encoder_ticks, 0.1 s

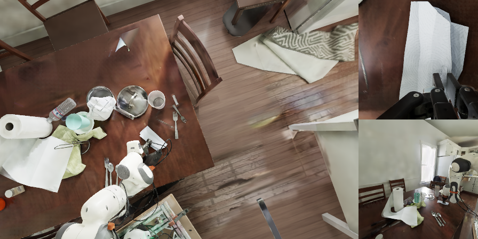R joints -7 37 -36 -137 -36 192 -19, 413 -371 31, 15 -40 -91, -37 83 -42, 9. Camera 380 -548 1429, 4 -3 -100, -56 -83 0
1973,2470,1641,493,1644,4232,1828,9

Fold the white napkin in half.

1968,2470,1642,482,1644,4253,1831,0
